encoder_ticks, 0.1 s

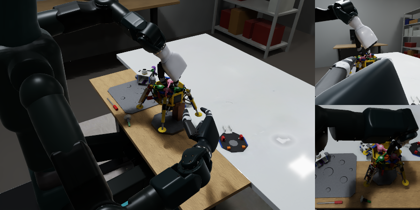R joints -8 -55 -4 -3 34 -6 33, 400 -297 261, 31 94 16, 95 -31 -2, 42, tips -28 49 215, -21 106 209, -28 67 143, -46 80 131, -69 90 130. L joints -103 11 -90 15 11 15 -53, 459 -61 203, 4 24 -97, 74 -66 -13, 4, tips 10 82 216, 3 109 212, 16 74 153, 34 84 140, 58 94 142. Camera -34 -789 747, 42 69 -58, 85 -52 -1
1960,1426,2000,2015,2438,1981,2429,42,-28,49,215,-21,106,209,-28,67,143,-46,80,131,-69,90,130,873,2169,1024,2214,2172,2223,1445,4,10,82,216,3,109,212,16,74,153,34,84,140,58,94,142

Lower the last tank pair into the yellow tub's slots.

1960,1426,2000,2015,2438,1981,2429,49,-28,49,215,-21,105,208,-28,67,143,-46,80,131,-69,90,130,868,2177,1021,2197,2172,2226,1443,0,10,82,216,3,109,212,16,74,153,34,84,140,58,94,142
